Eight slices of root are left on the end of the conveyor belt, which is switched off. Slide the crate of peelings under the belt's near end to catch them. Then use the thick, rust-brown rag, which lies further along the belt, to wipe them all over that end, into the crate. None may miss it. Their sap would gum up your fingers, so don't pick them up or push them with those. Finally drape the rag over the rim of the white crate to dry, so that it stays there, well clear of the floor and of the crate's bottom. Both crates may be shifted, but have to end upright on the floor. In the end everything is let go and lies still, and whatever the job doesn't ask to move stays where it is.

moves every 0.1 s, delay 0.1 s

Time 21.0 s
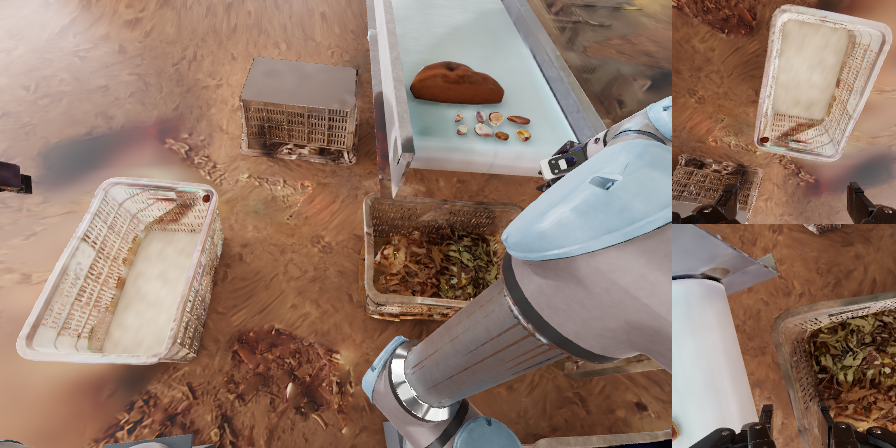C559 R638646373501594535471534411038 L396586305494587548401502485088

R491430507498522507495
R491436506498519507495
R492442505498518506500
R494457504499513504500
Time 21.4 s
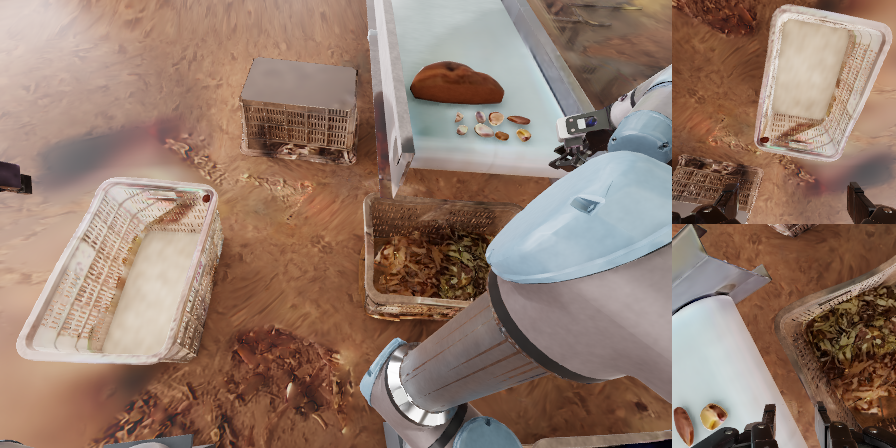C559 R636628375501594533452529417034 L396586305494587548401502485088

R496470502499509503500
R498482501500505501500
R499490500
R499494500
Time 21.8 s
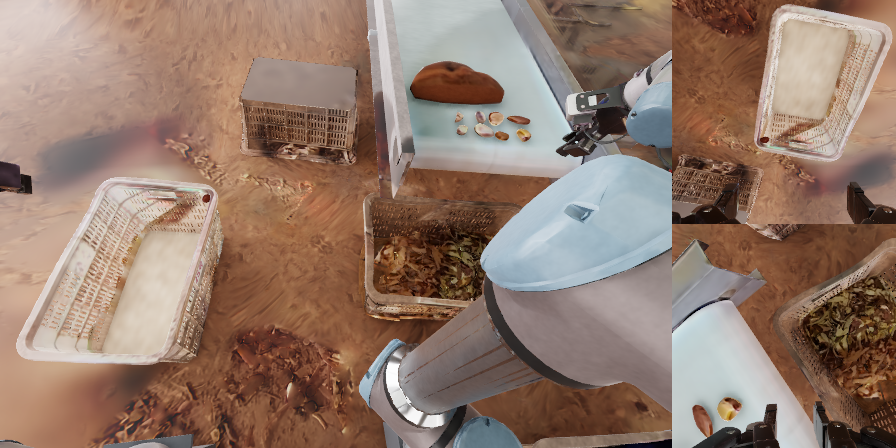C559 R635620376501595532444527422032 L396586305494587548401502485088

R499496500
R500497500
R500498500
hold
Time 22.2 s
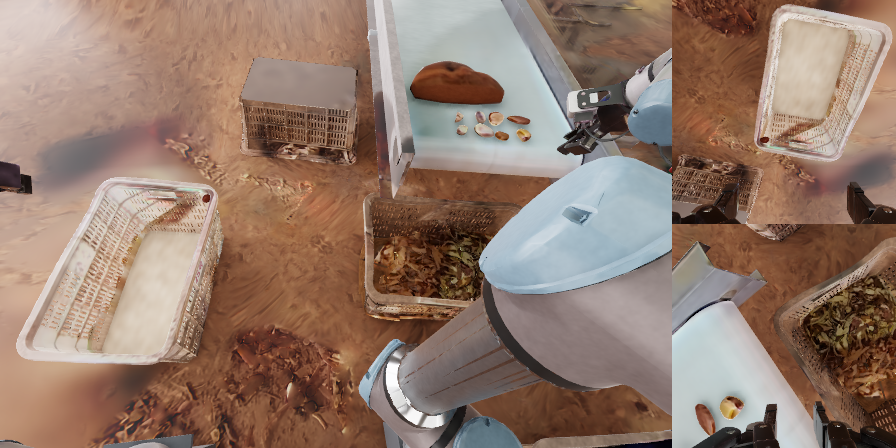C559 R634619376502595532443527422032 L396586305494587548401502485088

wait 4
R500501502499502501500
R500501506499504501500
R500501510499507502500
R500502515499510503500
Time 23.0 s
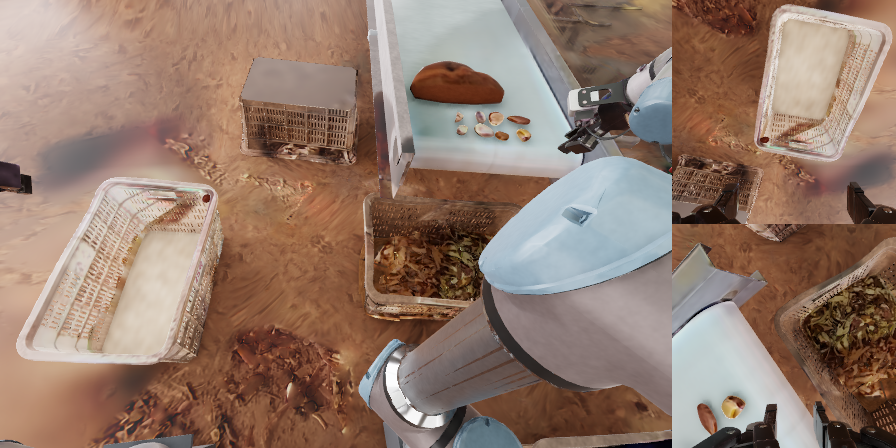C559 R635619376502595532442527423032 L396586305494587548401502485088

R500501519499514503500
R499502523498517504500
R498502527498520504500
R497503531498522504500
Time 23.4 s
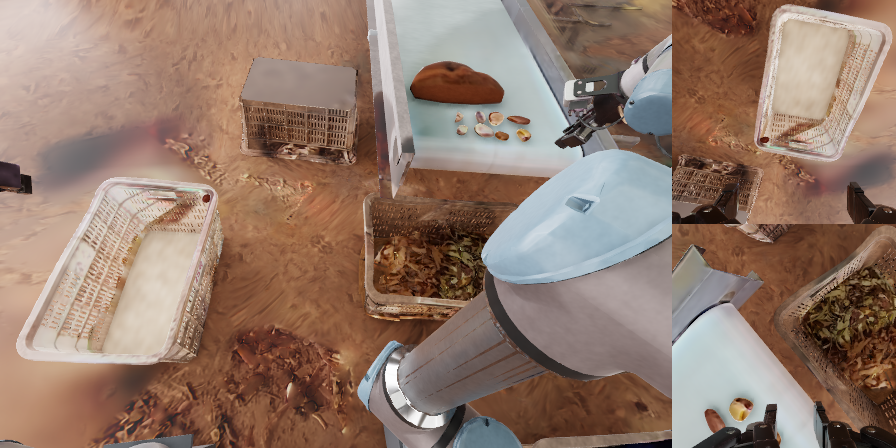C559 R634619380503595531434525429032 L396586305494587548401502485088

R496503535498525504500
R495504538498527505500
R494505541499529505500
R492506544499531505500
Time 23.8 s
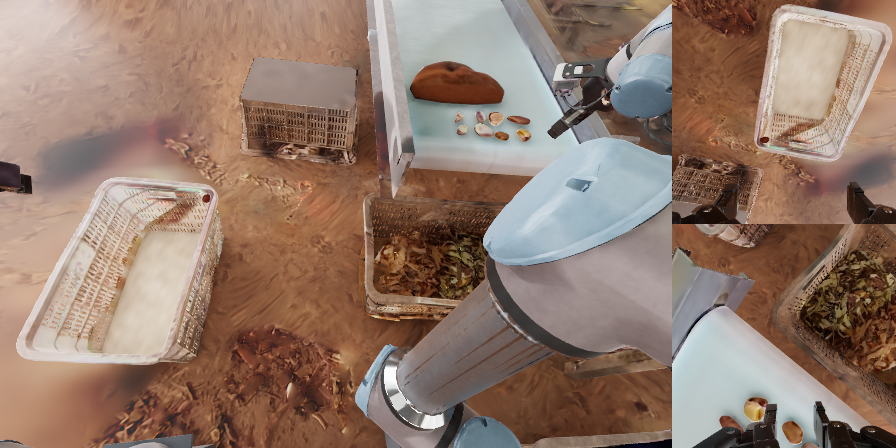C559 R633619388506596528420521443032 L396586305494587548401502485088

R490506546500532504500
R488507549500534504500
R486508550501535504500
R484509551501536504500
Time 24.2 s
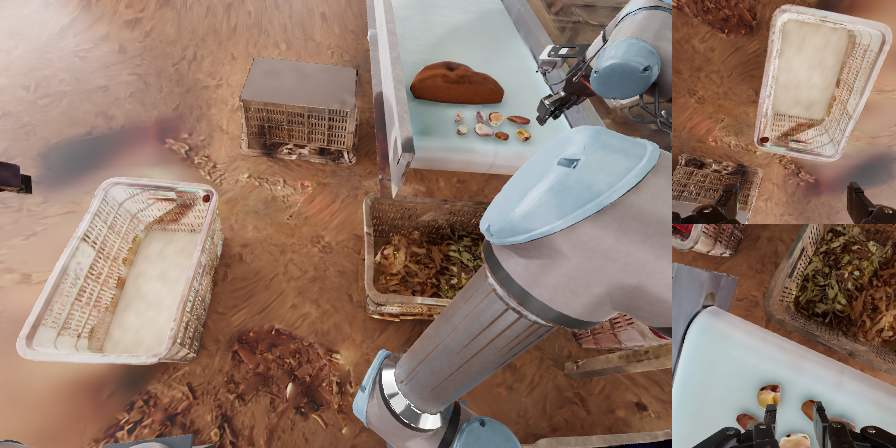C559 R631620399509596526408518466032 L396586305494587548401502485088

R481511552502537504500
R479512552502537503500
R476513553503537503500
R474513552504537503500
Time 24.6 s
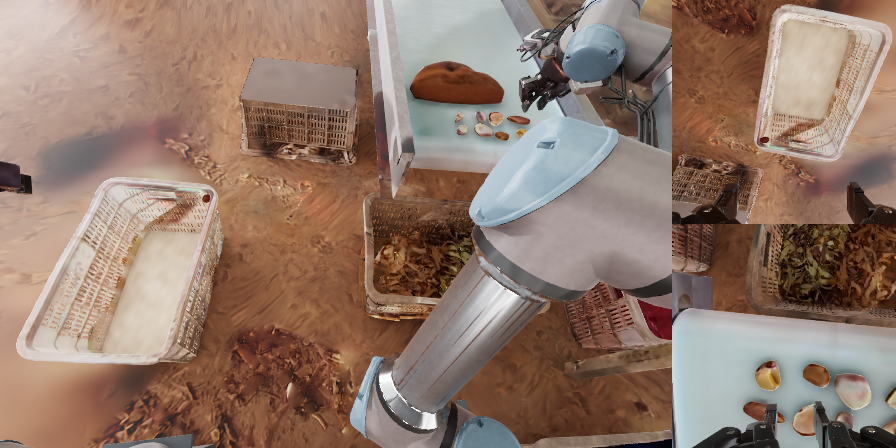C559 R627622411514596524401515496032 L396586305494587548401502485088

R472514551505537502500
R471514550505537502500
R469515548506536502500
R468515546506535502500
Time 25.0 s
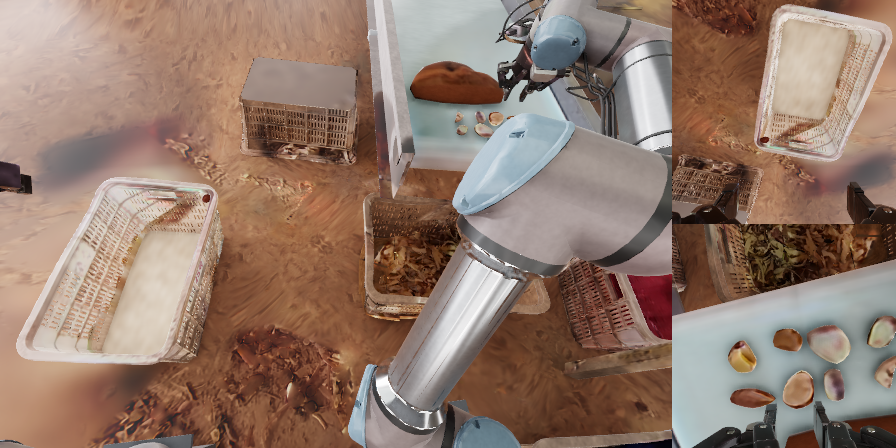C559 R620625424519596522405513527032 L396586305494587548401502485088

R467515544507533502500
R467515541507532501500
R468515538507530501500
R469515535507528501500
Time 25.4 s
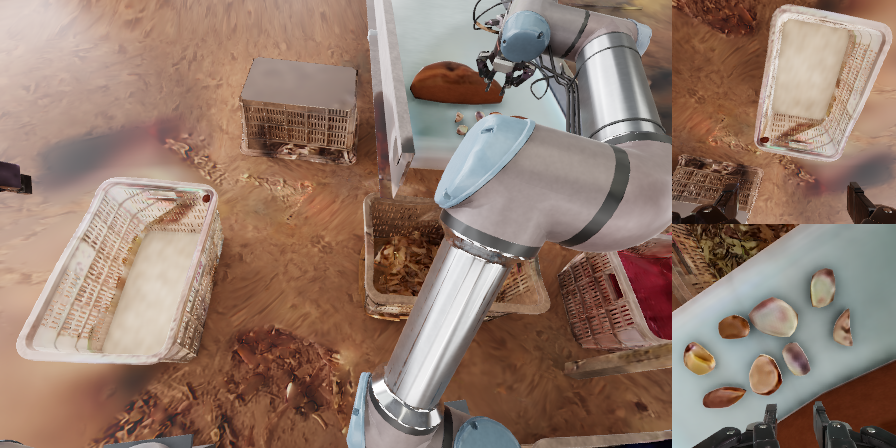C559 R612628434524595521416509553032 L396586305494587548401502485088

R470515532507526501500
R472514529507523501500
R474513525506521501500
R477512521506518501500
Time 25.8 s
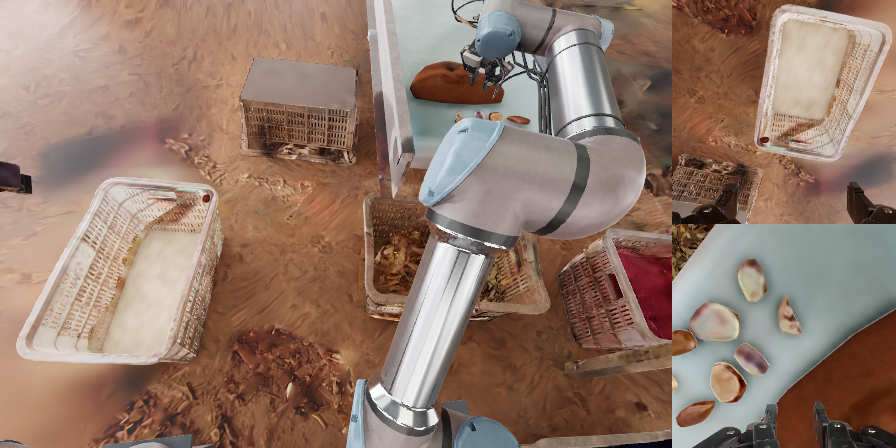C559 R605631442528594521430505571032 L396586305494587548401502485088

R480510518505515501500
R484509514504512500500
R488507510503509500500
R492505506501505500500
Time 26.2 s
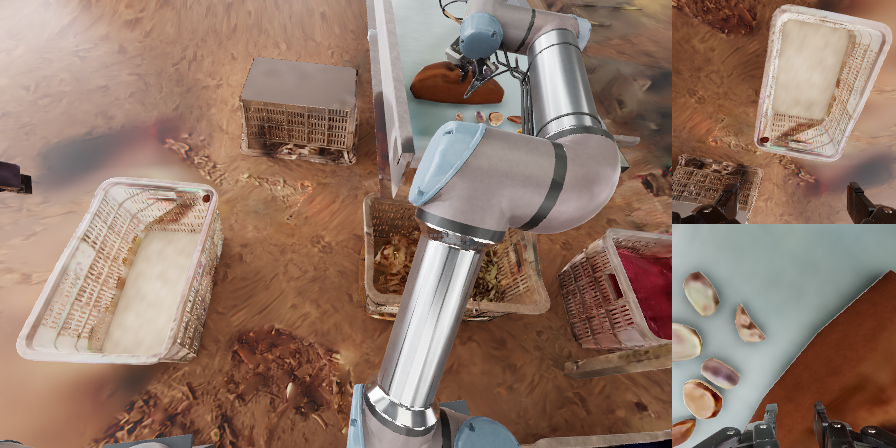C559 R600632446530593522439501579032 L396586305494587548401502485088

R495504503501503500500
R497503502
R499503501
R499503501
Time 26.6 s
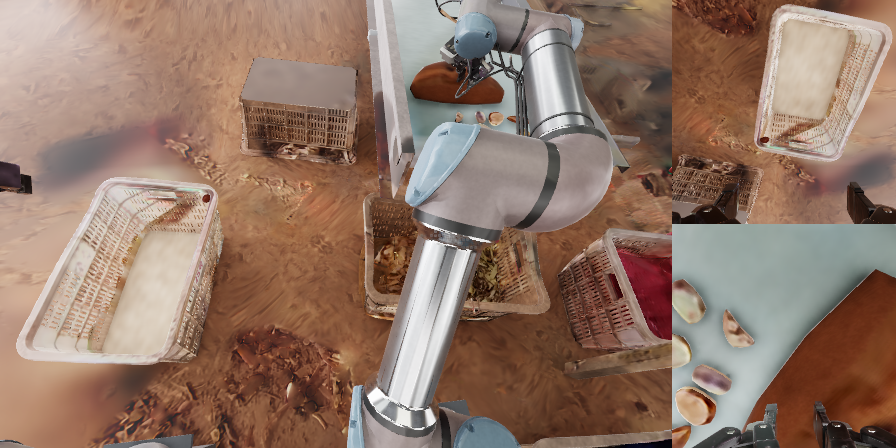C559 R598633447531593522442500582032 L396586305494587548401502485088

R500503500
R500503500
R500502500
hold
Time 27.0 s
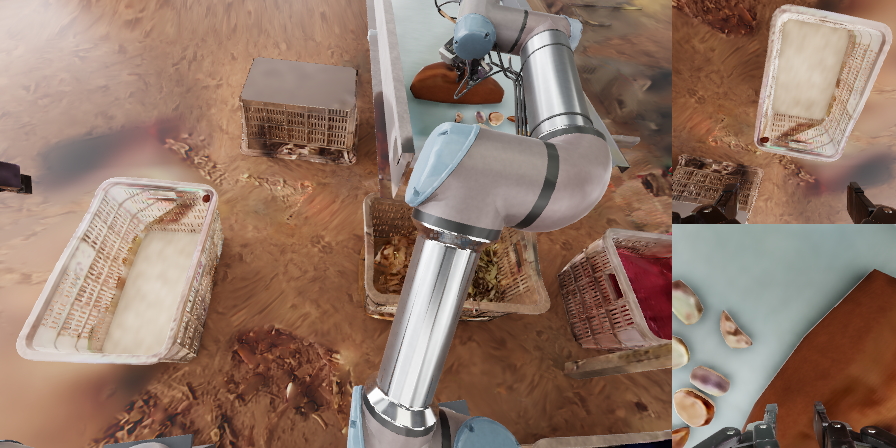C559 R598634448531593522443500582032 L396586305494587548401502485088

hold
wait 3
R501503501
R502506502
R503508503
